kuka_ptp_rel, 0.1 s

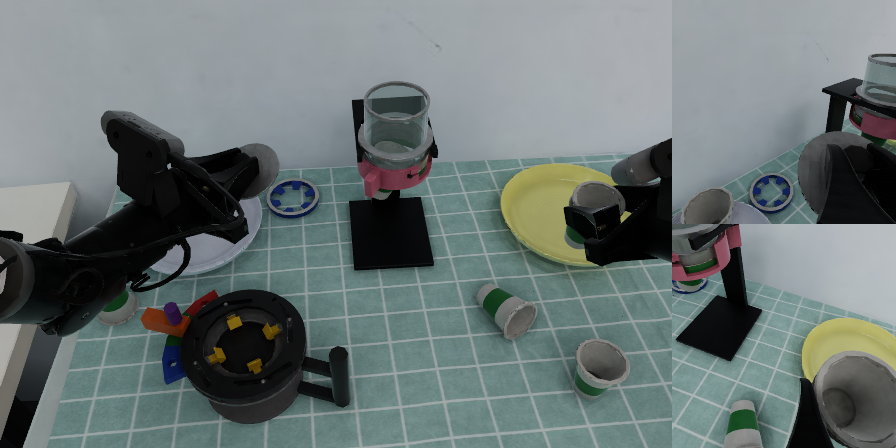R joints 6 95 -45 -40 -18 27, 429 -197 160, 79 35 -49, 43 -90 4, 51. L joints -3 111 -48 40 -57 -23, 468 172 196, 79 -61 -8, -61 -79 1, 19. Camera 17 49 586, 68 4 -73, 1 -100 -4

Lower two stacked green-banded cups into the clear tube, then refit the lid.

R: PTP_REL {A1 3.06, A2 0.04, A3 -5.08, A4 1.58, A5 5.03, A6 -1.14}
R: GRIP(40.8)
L: GRIP(5.4)
